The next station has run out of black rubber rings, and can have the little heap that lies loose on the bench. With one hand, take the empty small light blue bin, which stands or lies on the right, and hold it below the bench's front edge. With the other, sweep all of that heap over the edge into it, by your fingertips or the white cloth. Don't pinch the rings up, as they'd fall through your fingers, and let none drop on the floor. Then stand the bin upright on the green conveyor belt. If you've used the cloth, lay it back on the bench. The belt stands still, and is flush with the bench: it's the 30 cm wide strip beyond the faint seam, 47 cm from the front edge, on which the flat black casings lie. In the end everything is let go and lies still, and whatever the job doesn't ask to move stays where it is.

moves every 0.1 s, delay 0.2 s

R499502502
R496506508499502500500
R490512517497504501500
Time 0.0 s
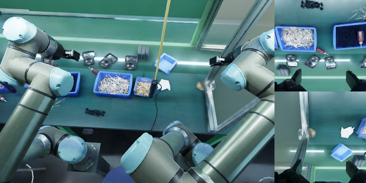C559 R597649375503588547400500506088 L416649383505588548400501508087

R483518526496505501500
R476522532496506501500
R470524535498507500500
R466523535499507500500
R464521532500507499500
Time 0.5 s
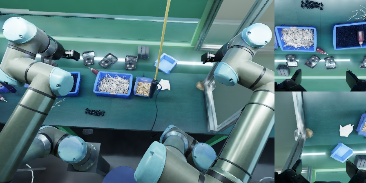C559 R589657386506590543401500514088 L416649383505588548400501508087

R468517525500505499500
R478512515501504499500
R490506506
R498502502
hold
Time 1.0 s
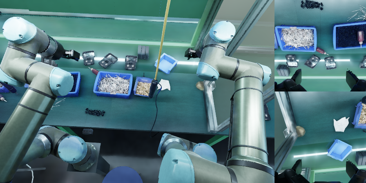C559 R578664397510590543402501522088 L416649383505588548400501508087

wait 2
R500501504499500501500
R499504513499502501500
R496510528498505502500
R493518543497508502500
R489528557495510503500
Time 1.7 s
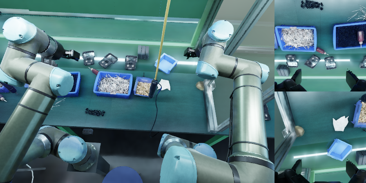C559 R577665401510590542403500524088 L416649383505588548400501508087

R483538566495511502500
R474550572495513502500
R466562574496513501500
R459572573496514500500
R453580568497513499500
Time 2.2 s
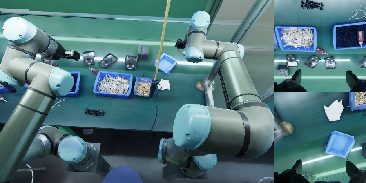C559 R570684430513594533409498541088 L416649383505588548400501508087

R448585560497513498500
R447587549498512498500
R450582537499511498500
R457572527500509498500
R466556518500507498500
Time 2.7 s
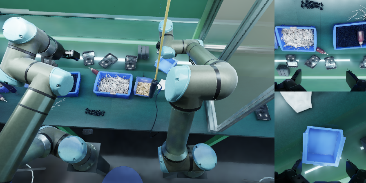C559 R548722457521594526419502558088 L416649383505588548400501508087

R479536510500504499500
R490516504
R498504501
hold
hold
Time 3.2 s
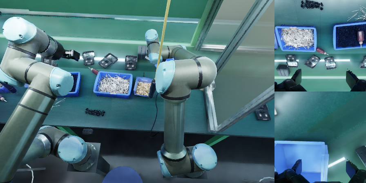C559 R539737462524594524423504563088 L416649383505588548400501508087

hold
R500506501500500500460
R501512502500500500460
R502516503500500500460
R503516503500500500464
R503515503500500500480
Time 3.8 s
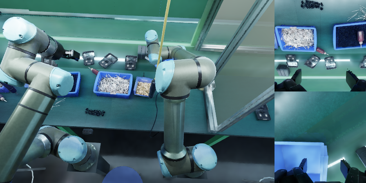C559 R540740462524594524423504563053 L416649383505588548400501508087

R503515502500500500488
R503513502
R502512502
R501507501
R501503501500500500481
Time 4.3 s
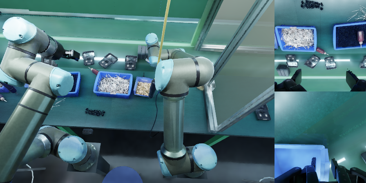C559 R541746463524594524423503563033 L416649383505588548400501508087

R501499500500500500481
R500498500500500500468
R500497500500500500484
R500496500500500500487
R500495500500500500493
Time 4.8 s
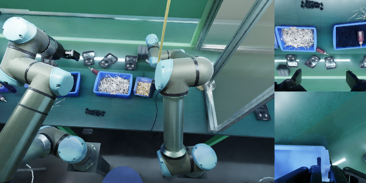C559 R541747463524594524423504563007 L416649383505588548400501508087

R500490501500500500493
R500485501500500500493
R500480501
R500480501
R500483501
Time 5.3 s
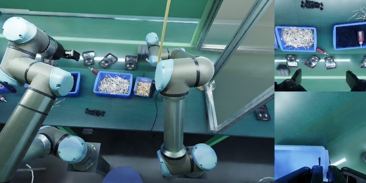C559 R541743463524594524423504563007 L416649383505588548400501508087

R500489501
R500495501
R500497501
R500497501
R500498500
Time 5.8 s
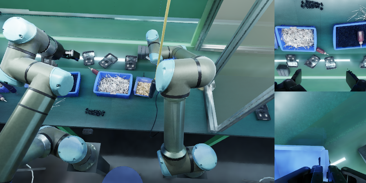C559 R541740463524594524423504563007 L416649383505588548400501508087

R500498500
R500498500
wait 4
R502497497
R507488488498501500493
R515475473496501499493
R524462457493501499493
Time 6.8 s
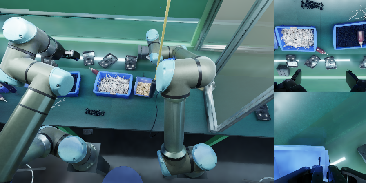C559 R542738462524594523423504564007 L416649383505588548400501508087

R530453441491501499493
R534447426489502500493
R535445411488503500493
R535447399487503500493
R533451389486502500493
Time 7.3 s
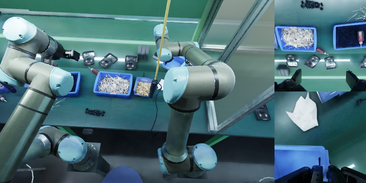C559 R554717434525596509425514564007 L416649383505588548400501508087

R530458382486502500493
R525466379486502501493
R520475381487503501493
R514484386487503502493
R510491395488502502493
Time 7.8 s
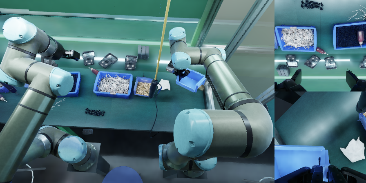C559 R565699381524596487427527563007 L416649383505588548400501508087

R506496408490502502493
R503500424492502501493
R501502444494502501493
R500502466496501501493
R500502485
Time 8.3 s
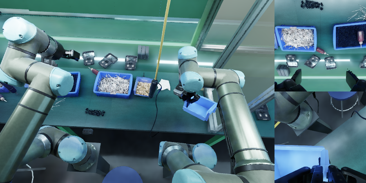C559 R566696341520594472428534561007 L416649383505588548400501508087

R500501496
hold
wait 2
R497502499500497501493
R487506494500490502493
R474512485501480504493
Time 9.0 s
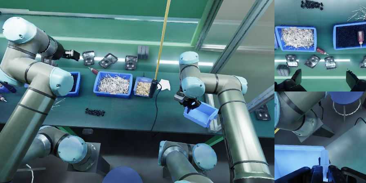C559 R566697337519593470428534560007 L416649383505588548400501508087

R461518475502469507493
R454523466503460509493
R450528457503453510493
R451531449503449510493
R455534443502446511493
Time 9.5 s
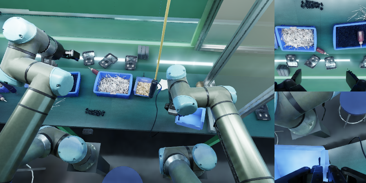C559 R549705326521596484405524519007 L416649383505588548400501508087

R461535439502445511493
R469536438502445510493
R477534439502448509493
R485531445501453508493
R490527453501460507493
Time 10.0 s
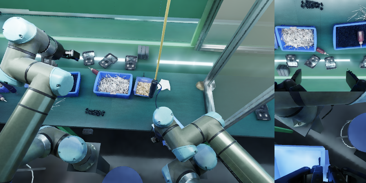C559 R531721299511599502421510440007 L416649383505588548400501508087

R495521465501470505493
R497513478501481503493
R499505491500492501493
R499501498
hold
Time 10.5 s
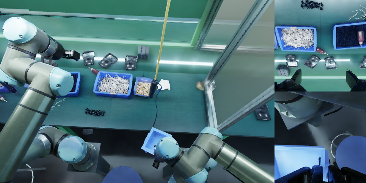C559 R528729285502600506453506412007 L416649383505588548400501508087

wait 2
R498501500
R492505502498499501493
R483510504496497502493
R475516506494495503493
R469521506493494503493
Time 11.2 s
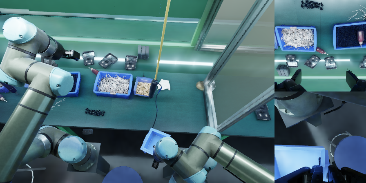C559 R525731286500600504454503411007 L416649383505588548400501508087

R465527507491494504493
R464532506490493506493
R464535506490493507493
R466536504490493507493
R469537503491493507493
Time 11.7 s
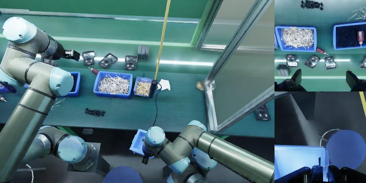C559 R510743289492599490464488407007 L416649383505588548400501508087

R474537501491493508493
R478534499492494508493
R482530497493495507493
R486524496495496506493
R490518497496497505493
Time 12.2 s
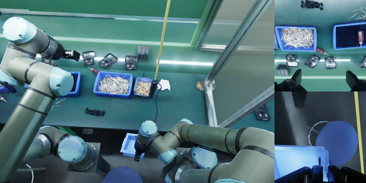C559 R498758290482595476476472407007 L416649383505588548400501508087

R494511498497498503493
R498505499
hold
hold
hold
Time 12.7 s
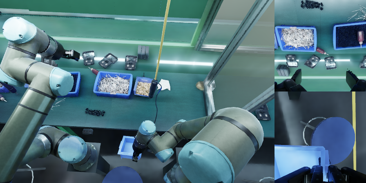C559 R495763289478593472480468408007 L416649383505588548400501508087

hold
R496500504502499501493
R483502515506497502493
R465505528512495503493
R446508536516494504493
R433510535519493506493
R426512530519493508493
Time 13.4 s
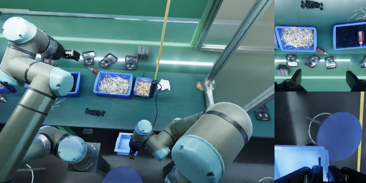C559 R485764298476596483486479403007 L416649383505588548400501508087

R429512521517494508493
R440511512513496508493
R460508504509498505493
R482505501504499503493
R495501500
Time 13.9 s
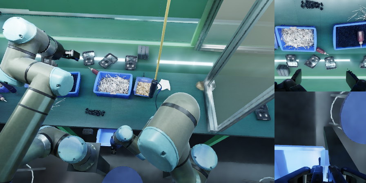C559 R456769308466594504495502400007 L416649383505588548400501508087

hold
hold
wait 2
L503508503499499499500
L510529510496496498500
L519561518491492496500
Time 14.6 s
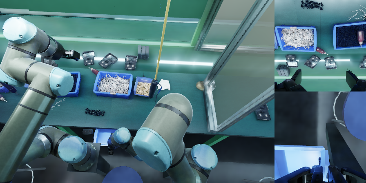C559 R455769308466594505495503400007 L416649383505588547400501508087

L526592520486488494500
L529616515483484493500
L528629502481482494500
L523635486480480496500
L515630470480479497500
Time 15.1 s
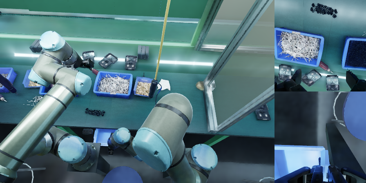C559 R455769308466594505495503400007 L427690389504596529401509487087

L508616459482480499500
L502595455484482500500
L498571459488486501500
L497543471492491501500
L498519486497496501500
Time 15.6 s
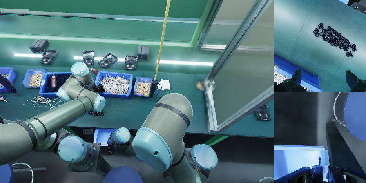C559 R455769308466594505495503400007 L430740373501600503410502457087

L500504497
hold
hold
hold
L500503500500500500460
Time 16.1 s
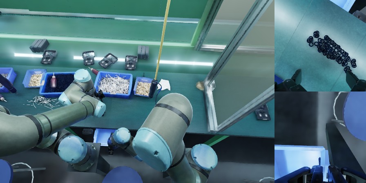C559 R455769308466594505495503400007 L430744369500600500411500454087

L501506499500500500460
L500508498500500500460
L501508498500500500460
L500508499500500500460
L500509499499500500460
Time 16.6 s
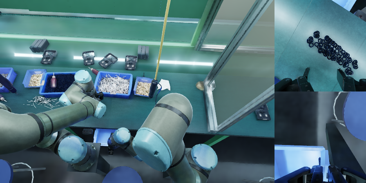C559 R455769308466594505495503400007 L430746369500600500411500454046

L500509499499500500470
L500509498500500500485
L501508498
L500508498
L503505494
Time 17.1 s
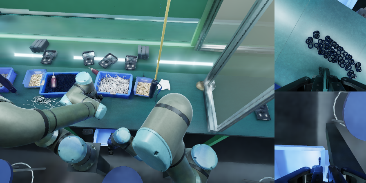C559 R455769308466594505495503400007 L430750369500600500411500454006

L505503489
L508500485
L508500485
L508500485499500500500
L508500485
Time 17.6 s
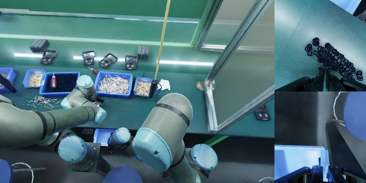C559 R455769308466594505495503400007 L432751364500600500411500454006

L508500485
L508500486
L507500486
L507500485
L508500485
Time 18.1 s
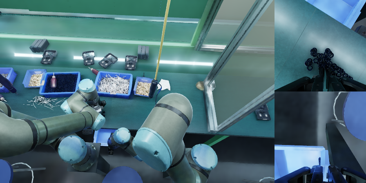C559 R455769308466594505495503400007 L436751358500600500411500454006

L508501485
L508501485
L507500485
L508500485
L507500486
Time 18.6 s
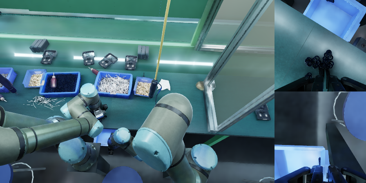C559 R455769308466594505495503400007 L439751351500600500411500454006

L508501485499500500500
L507500485
L508500485
L508500485
L508500485
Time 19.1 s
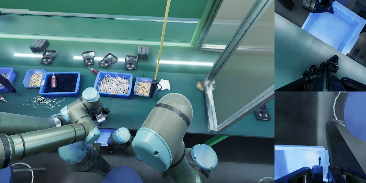C559 R455769308466594505495503400007 L443751344500600499411500454006

L507500485
L507500485
L507501486
L507501486
L507500488
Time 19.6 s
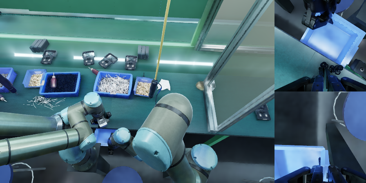C559 R455769308466594505495503400007 L446751338500600499411500454006

L506500488
L505500490
L504501490499501500500
L503500493
L500496499
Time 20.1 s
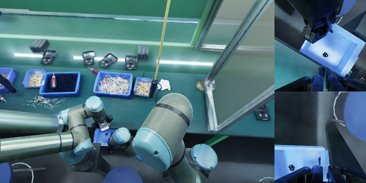C559 R455769308466594505495503400007 L449751333500600499411500454006

L497490505501499500500
L496486509
L495486509
L495487509501500500500
L497492505
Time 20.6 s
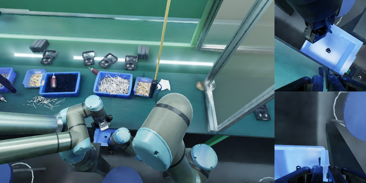C559 R455769308466594505495503400007 L448747334500600499411500454006

L499496502
hold
hold
hold
hold
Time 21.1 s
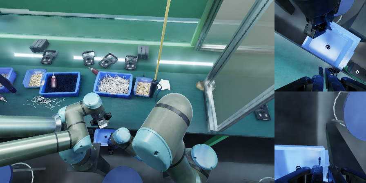C559 R455769308466594505495503400007 L447745336500600500411500454006

L499500502
L496499506500498500500
L491497513500495500500
L486496520500492500500
L479496526500490500500
L473497529500489500500
L466498532500487500500
